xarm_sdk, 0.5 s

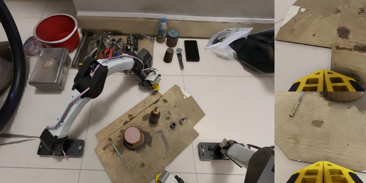R -109 -77 12, 53 66 -54, 77 -64 -2, 0. L 318 -83 12, -44 -72 -54, -83 56 -5, 0. Camera -80 2 736, 46 3 -89, 2 -100 -2
right.set_servo_cartesian([-109.0, -77.5, 12.1, -177.4, -57.3, 48.2])
right.set_gripper_position(0)
left.set_servo_cartesian([317.6, -83.3, 12.2, -174.2, -57.2, -128.7])
left.set_gripper_position(0)

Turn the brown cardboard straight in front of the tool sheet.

right.set_servo_cartesian([-103.1, -79.3, -0.7, -181.0, -55.2, 50.2])
left.set_servo_cartesian([310.6, -76.9, -2.5, -180.9, -54.7, -123.2])
